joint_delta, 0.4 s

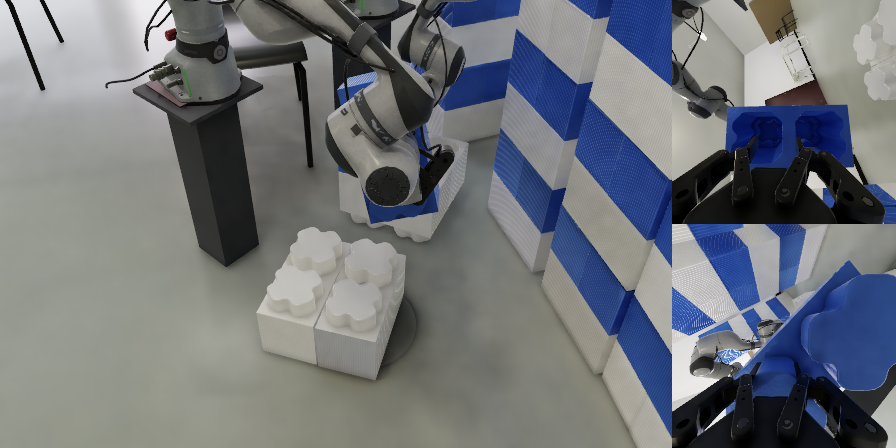R joints -29 60 23 -79 26 83 -22, 530 -224 617, -54 77 -35, -24 -53 -81, 55. L joints -4 71 -7 -122 -112 78 -53, 380 -55 512, 30 -93 22, 42 -8 -90, 64. Camera 1208 -1091 1353, -53 52 -67, 72 69 -4

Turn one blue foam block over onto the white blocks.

R509432496434415551407460 L437450586497637509619501
